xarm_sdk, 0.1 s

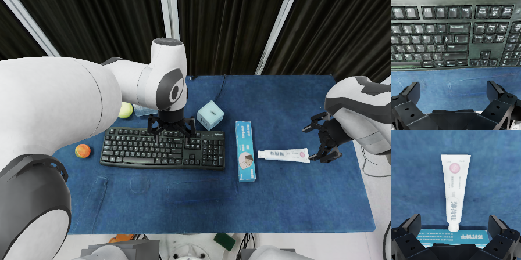R 368 -383 128, -2 34 -94, -100 -1 1, 85. L 381 53 122, -43 3 -90, -5 -100 -1, 85. Camera 109 -15 873, 38 -1 -92, 0 -100 1
right.set_servo_cartesian([368.2, -382.7, 128.2, 179.1, 19.9, -89.7])
right.set_gripper_position(849)
left.set_servo_cartesian([380.8, 53.0, 121.6, -179.7, 25.2, -3.0])
left.set_gripper_position(850)

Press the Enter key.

finish()
